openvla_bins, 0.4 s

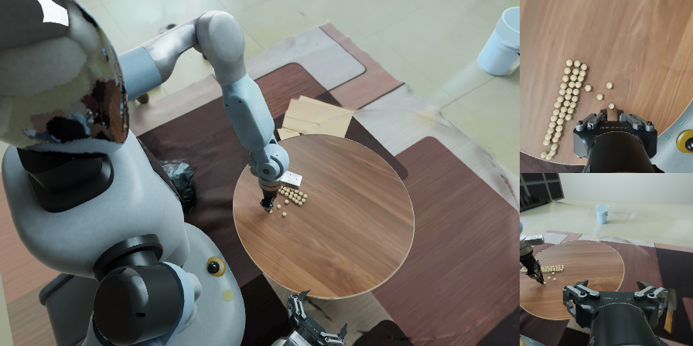R 160 309 848, 56 -22 80, 73 59 -34, 104. L 32 121 1245, 0 51 86, -32 81 -49, 18. Camera 1152, 0 -51 -86

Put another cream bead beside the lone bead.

128 128 128 128 128 128 255 122 93 134 129 129 129 49
